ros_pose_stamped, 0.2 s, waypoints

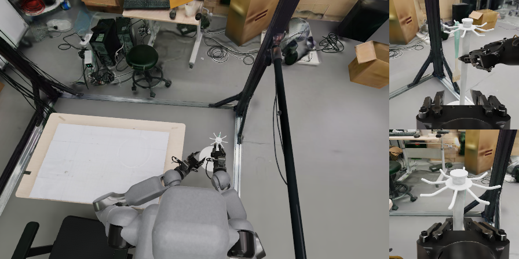R 511 -160 56, 87 5 -49, 5 -100 0, 19. L 432 -69 53, 67 -54 -51, -62 -78 0, 49. Camera 49 -30 1287, 41 2 -91, 8 -100 2
right_pose: {position: {x: 0.5115, y: -0.1598, z: 0.0559}, orientation: {x: -0.863, y: -0.021, z: -0.505, w: 0.014}}
right_gripper: {position: 0.0186}
left_pose: {position: {x: 0.4316, y: -0.0694, z: 0.0526}, orientation: {x: 0.821, y: -0.286, z: 0.466, w: 0.164}}
left_gripper: {position: 0.0489}

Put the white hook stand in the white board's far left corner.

right_pose: {position: {x: 0.5162, y: -0.1578, z: 0.0731}, orientation: {x: -0.858, y: -0.022, z: -0.513, w: 0.017}}
right_gripper: {position: 0.0000}
left_pose: {position: {x: 0.4336, y: -0.0865, z: 0.0282}, orientation: {x: 0.819, y: -0.287, z: 0.469, w: 0.165}}
left_gripper: {position: 0.0481}
